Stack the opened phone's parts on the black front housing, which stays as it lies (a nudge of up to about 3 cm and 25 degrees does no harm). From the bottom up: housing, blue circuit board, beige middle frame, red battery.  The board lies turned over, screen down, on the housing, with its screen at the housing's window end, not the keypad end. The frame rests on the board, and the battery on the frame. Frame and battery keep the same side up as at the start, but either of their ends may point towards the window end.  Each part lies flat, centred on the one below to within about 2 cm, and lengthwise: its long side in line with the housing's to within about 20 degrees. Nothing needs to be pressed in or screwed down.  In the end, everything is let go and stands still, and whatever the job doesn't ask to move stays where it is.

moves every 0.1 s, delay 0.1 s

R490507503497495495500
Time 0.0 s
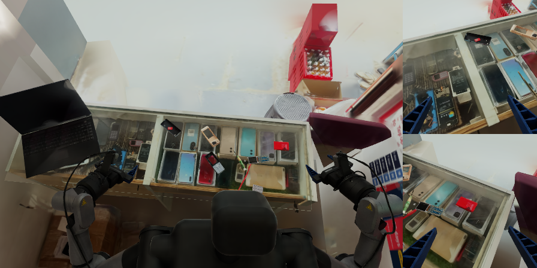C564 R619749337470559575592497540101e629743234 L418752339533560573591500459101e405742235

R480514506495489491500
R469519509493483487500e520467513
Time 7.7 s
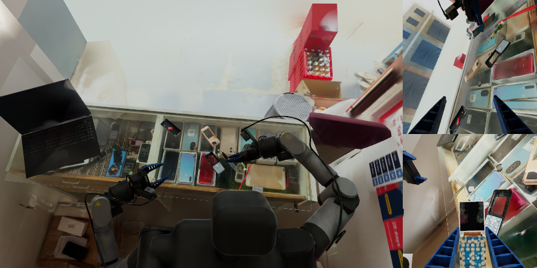C564 R524771346410543492530575559035e619728297 L463760331584520551512584448064e421760234

R467488490478508514490 L531501499521515503500e499503512
R466487489477506515490e486528497 L531502499521515503500
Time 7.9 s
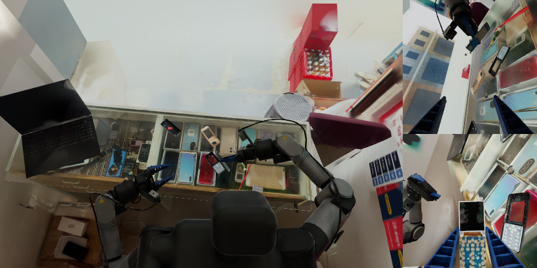C564 R517768344406532491525586545035e616732296 L469761331589514544504592462064e422762237

R466488490476506514490e483530496 L532501499522514502500
R468489491477505514490 L533500501519512500500e504506516
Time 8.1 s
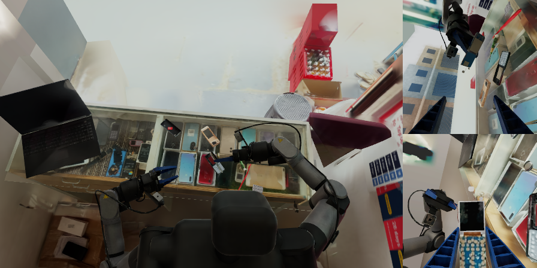C564 R510766342402520491517595528035e613738296 L475761330593509536499598478064e423764240

R471489492479503513490 L533500502516510500500e499502515
R475491493482502511490 L531501503512508501500
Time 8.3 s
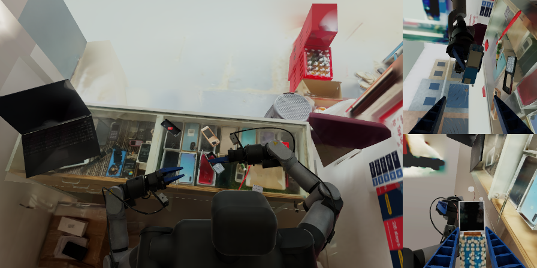C564 R504763341401508491507599513035e610743296 L482761330595505530498600490064e424765243

R479492494485502509490 L530500504509506500500
R489497497491501505490 L527500506506503499500
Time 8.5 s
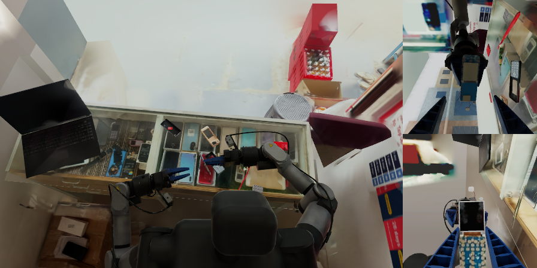C564 R499761340400500492500600502035e607746295 L488761331597503526498600497064e426767246

R497500500497501502490 L524500506e498499506
L514499503e493496502
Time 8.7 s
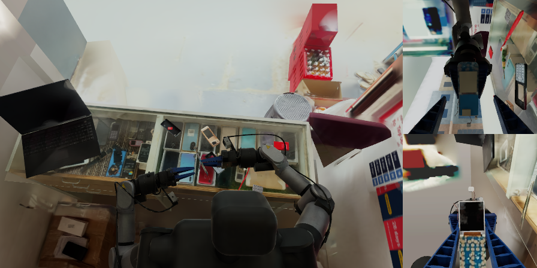C564 R498761340400499492499600500035e606747295 L493761333597501526499600499064e426767247

L504500499
hold
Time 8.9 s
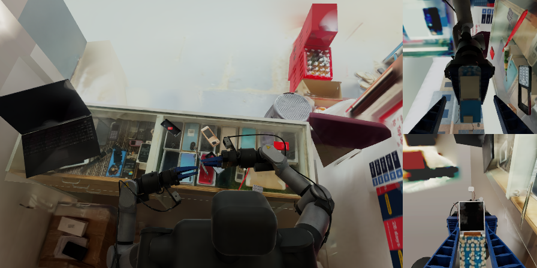C564 R498762340400499492499600500035e606747295 L494761332597501525499600499064e425766248

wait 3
L507500502
L513501504
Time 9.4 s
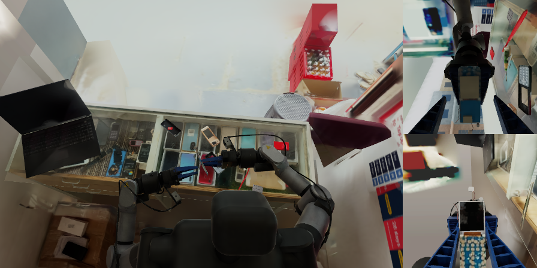C564 R498761340400498493498600500035e606747295 L495761333597502526498600499064e426767248

L517501504
L518500504
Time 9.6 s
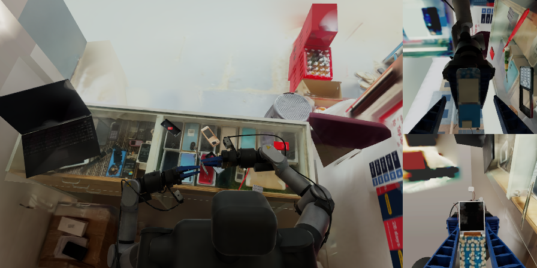C564 R498761340400498493498600500035e606747295 L498762334597502526498600499064e426767249

L515500503
L511500502
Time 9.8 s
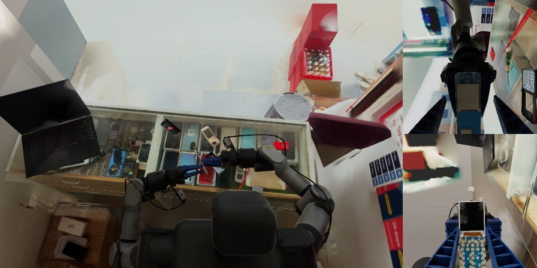C564 R498761340400498493498600500035e606747295 L501762334597502525499600499064e427768250

L505499501e498499504
L502499500e497498503
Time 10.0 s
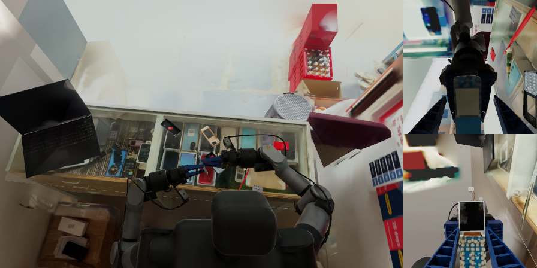C564 R498761340400498493498600500035e606747295 L503761334597501525499600499064e427768250

L500500500500501500461
L501500500500501500461
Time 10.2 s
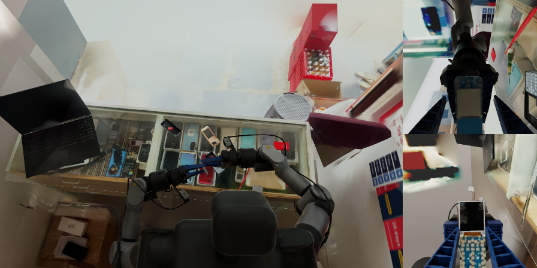C564 R498761340400498493498600500035e606747295 L503761334597501525499600499049e427768251

L500501500500500501475
L500501500500500500490
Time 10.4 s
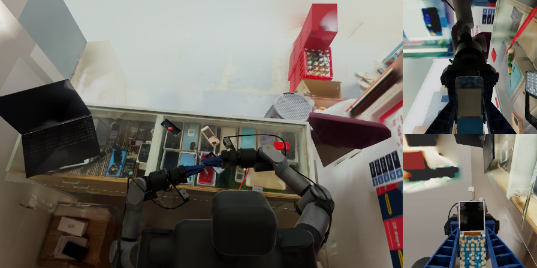C564 R498761340400498493498600500035e606747295 L503761335597501525499600499035e427768251

L500501499500500500490
L500501499500500500490
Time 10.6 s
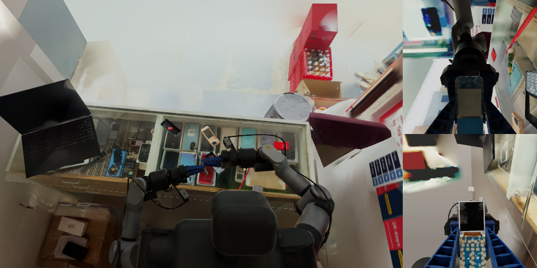C564 R498761340400498493498600500035e606747295 L503761335597501525499600500035e427768251

hold
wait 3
R500500500500500500521
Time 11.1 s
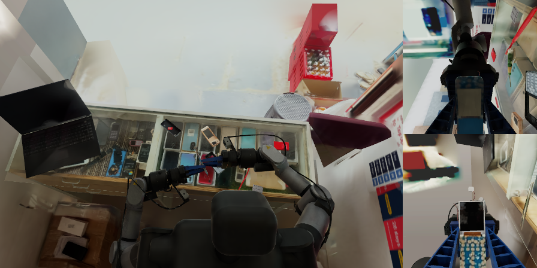C564 R498761340400498493498600500035e606747295 L503761334597501525499600500035e427768251

R500500500500500500521
R500500500500500500513
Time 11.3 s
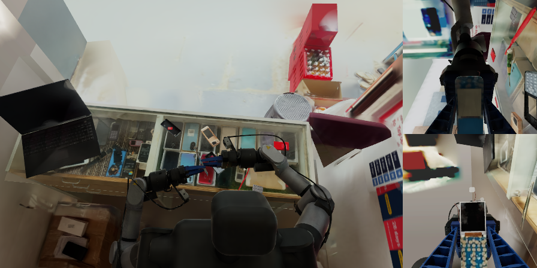C564 R498761340400498493498600499053e606747295 L503762334597502525499600499035e427768251

hold
hold
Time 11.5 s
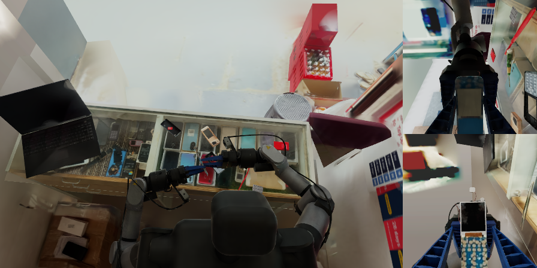C564 R498761340400498493498600499054e606747295 L503762334597502525499600499035e427768250

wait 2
R513500501501500499500 L497500500
R526500502501500498500 L494500500
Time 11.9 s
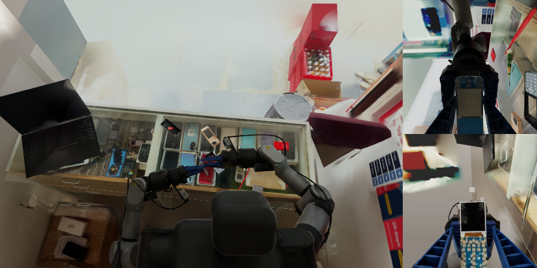C564 R500761339400498492498600500054e608747294 L502761334597501525499600500035e427768250

R541499504501503494500 L493503501497500504490
R549498503502505490500 L493506501495501508490
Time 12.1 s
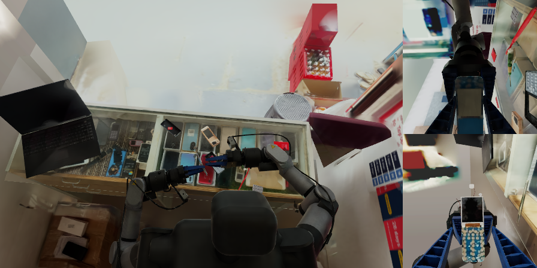C564 R508761340400502494502600500054e613743292 L501762334597503525497600497035e425767251

R559496502504508486512 L495507502493501512490
R564496500505510482512 L497509503491501516490
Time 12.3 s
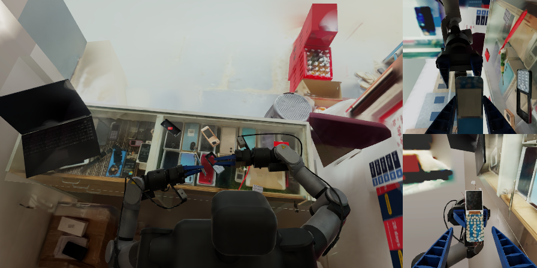C564 R519760340401512499512599502060e622736287 L500764335596512524489599492035e422764253

R567495499505511480540 L500512504489501520490
R567494499506512480536e537447458 L502514505487501523490
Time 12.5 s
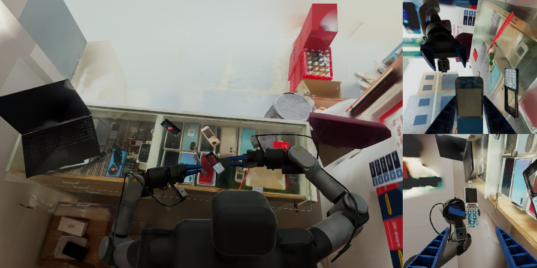C564 R533759340404526508526597503080e631725280 L500767336593528522475595483035e416759258

R564495499506512482521e528448457 L503514504487502524490
R562495498506512483500 L503513505487502524490
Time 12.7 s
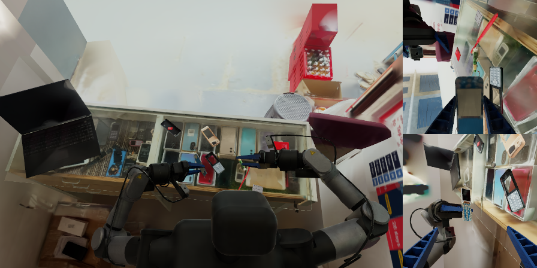C564 R546757340409537518539592505100e637714271 L500770336587546517459587473035e412752266

R553497498505511485500 L502513505487501525490
R545499498503509487500 L502513506488500525490
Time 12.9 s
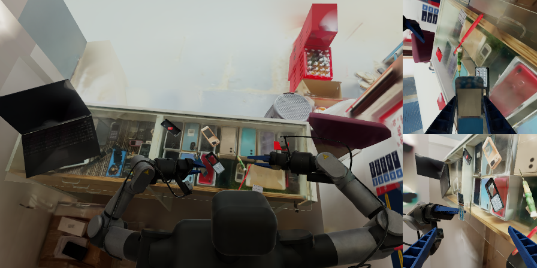C564 R557755340415546527549587505100e639702264 L501773337577563511444575464035e411746277

R525502497501505493500 L502513507488500525490
R508503498500502497500 L502512507488499524490
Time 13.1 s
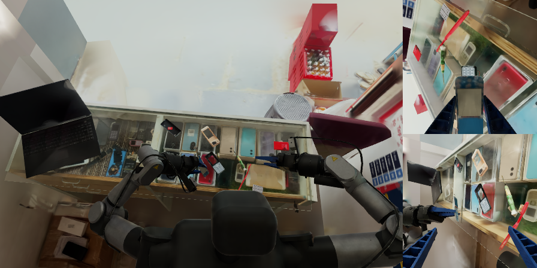C564 R563755339419550531554584504100e639695261 L501777338564577505432559457035e414741288

R501502498 L503511507488499524490e526463554
L503512507488499525490e533462552
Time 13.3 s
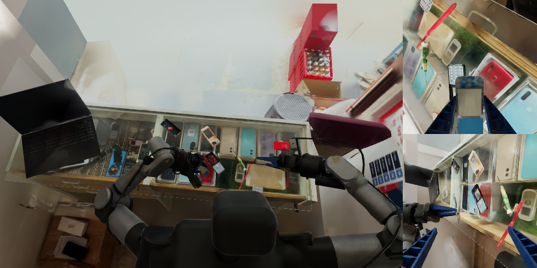C564 R563756339420551532554584503100e639693261 L502780338550587498424542451035e420734298

L500511508490498525490
L503510506491499522490
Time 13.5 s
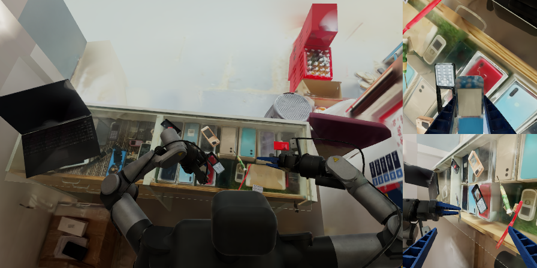C564 R563756339420551532554584503100e639693261 L502783340533594491418524447035e428727308

L501508505492499519490
L500507506493498517490
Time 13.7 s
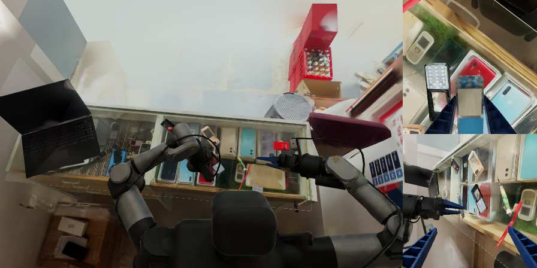C564 R564756339420551532554584503100e639693261 L502785340520597485416509446035e436720314

L499503505497499510490
L499500503500500503490
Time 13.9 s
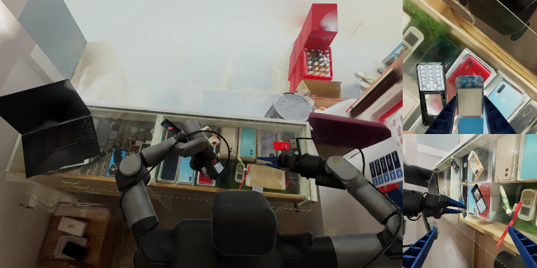C564 R564756339420551532554584503100e639693260 L502786341512598483416500445035e441716317

L499499502
L499499502
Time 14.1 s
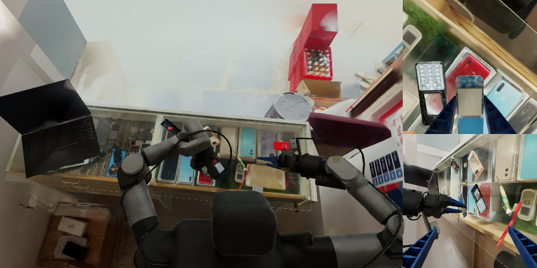C564 R564756339420551532555584503100e639693260 L502786341512598483416500445035e442715317

hold
hold
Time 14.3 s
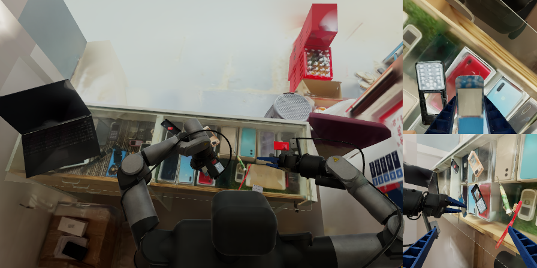C564 R564756339420551532555584503100e639693260 L502786341512598483416500445035e442715317

hold
L508501505
L518504509
L527506512
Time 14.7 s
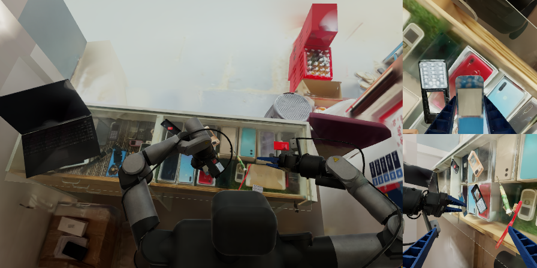C564 R564756339420551532555584503100e639693260 L506787343512598483417500445035e446715318

L530507514500502500490e536491509
L526509512e532489507
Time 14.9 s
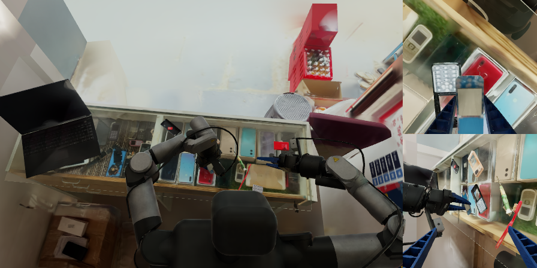C564 R564756339420551532555584503100e639693260 L512788345512598482416501446035e452714319

L517511510
L510512505
